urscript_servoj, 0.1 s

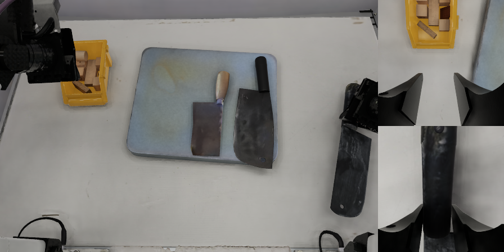R joints -18 95 50 -13 -7 13, 349 -386 53, 53 -3 -85, -36 -91 -19, 39. L joints -2 87 76 -40 -3 -1, 386 302 205, 62 4 -78, 6 -100 0, 49. Camera 1 8 736, 43 3 -90, 1 -100 -3
servoj([-0.3172, 1.6550, 0.8687, -0.2228, -0.1140, 0.2321]) # right
rq_move(148) # right
servoj([-0.0411, 1.5122, 1.3347, -0.6894, -0.0559, -0.0101]) # left
rq_move(121) # left

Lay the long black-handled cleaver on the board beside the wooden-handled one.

servoj([-0.3146, 1.6208, 0.9101, -0.1869, -0.1188, 0.2375]) # right
rq_move(255) # right
